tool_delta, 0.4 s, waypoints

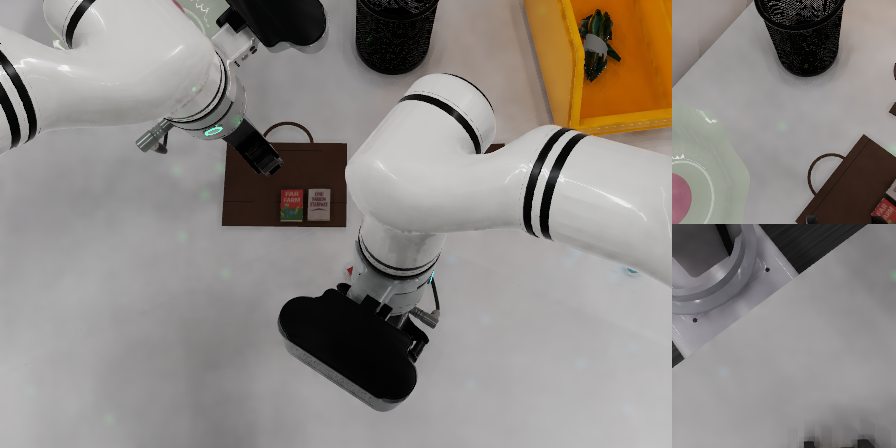R 30 770 190, -7 99 -10, -83 0 55, 36. L -77 706 366, 11 95 29, 63 15 -76, 39. Camera 785, 0 93 37, 100 0 0

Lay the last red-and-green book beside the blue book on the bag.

R500498497500500500489 L500500500500500500499
